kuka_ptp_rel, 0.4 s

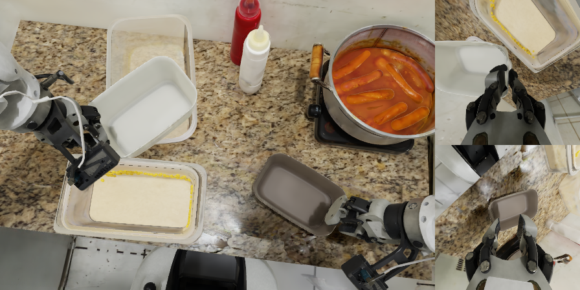R joints 95 -27 -93 -126 -96 -44 -42, 278 -233 147, -4 50 -87, 56 73 40, 37. L joints 106 42 -115 -111 78 -56 34, 360 226 215, 0 -28 -96, -69 70 -20, 3. Camera 239 -9 771, 24 3 -97, 13 -99 0

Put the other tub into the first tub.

R: PTP_REL {A1 -3.78, A2 -5.59, A3 -1.51, A4 3.03, A5 -5.22, A6 7.92, A7 -4.95}
R: GRIP(37.8)
L: PTP_REL {A1 -5.88, A2 3.26, A3 7.96, A4 -1.13, A5 19.74, A6 13.98, A7 21.90}
L: GRIP(0.0)
